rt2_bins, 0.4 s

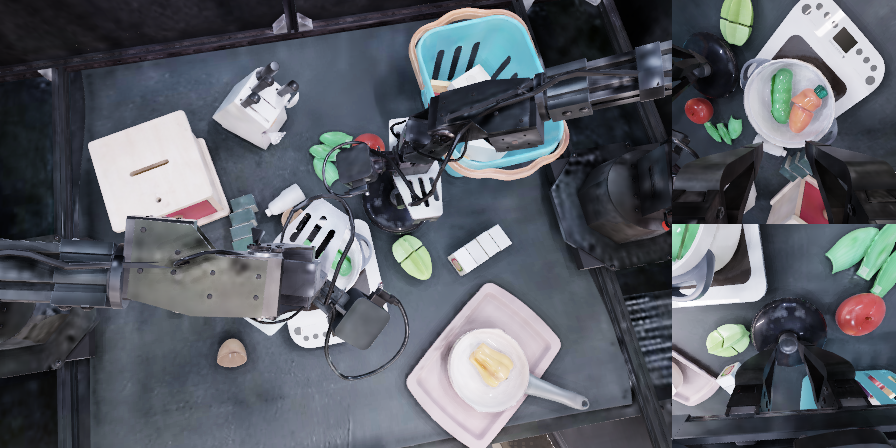R 71 -121 51, -7 10 -99, 100 0 -7, 25. L -18 40 157, 24 -13 -96, -68 68 -27, 38. Camera -124 20 702, 24 -5 -97, -17 -99 1

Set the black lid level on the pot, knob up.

0 122 135 190 128 128 128 192 132 219 138 133 127 127 92
